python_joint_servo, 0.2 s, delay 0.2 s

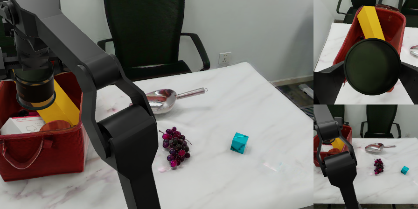R joints 6 105 116 -64 4 16, 457 37 286, 60 0 -80, -16 -98 -12, 79. Camera -173 142 642, 65 -46 -61, -58 -81 0
arm.servo_j([0.101, 1.827, 2.018, -1.125, 0.061, 0.281])
arm.gripper.move(0.079)

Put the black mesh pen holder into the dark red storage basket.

arm.servo_j([0.217, 1.888, 1.835, -0.835, 0.049, 0.222])
arm.gripper.move(0.039)
